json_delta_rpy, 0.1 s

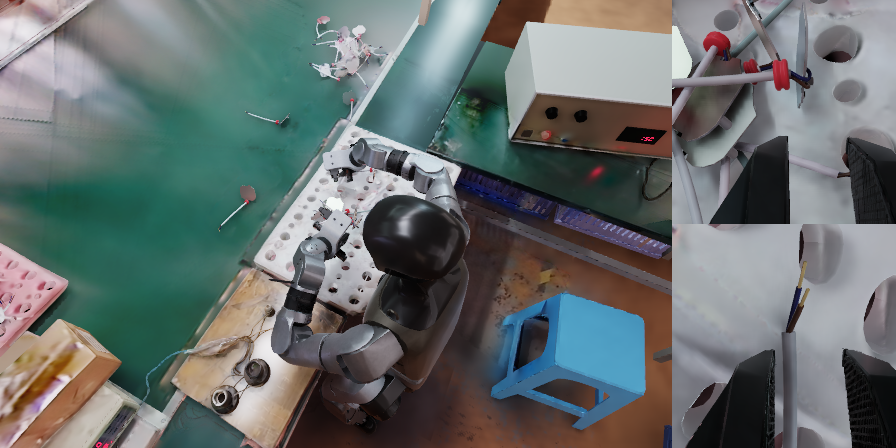R 371 -307 50, 49 0 -87, 66 -65 38, 18. L 227 -118 111, 3 -81 -58, -99 5 -11, 16. Camera -50 303 983, 30 -42 -86, -81 -58 0

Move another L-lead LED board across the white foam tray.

{"right": {"position": {"x": -5.0, "y": 1.4, "z": 12.9}, "rotation": {"roll": -0.2, "pitch": 0.0, "yaw": 0.0}, "grip": 0.22}, "left": {"position": {"x": 1.5, "y": -8.3, "z": -12.2}, "rotation": {"roll": -0.1, "pitch": 0.1, "yaw": -0.1}, "grip": 0.18}}
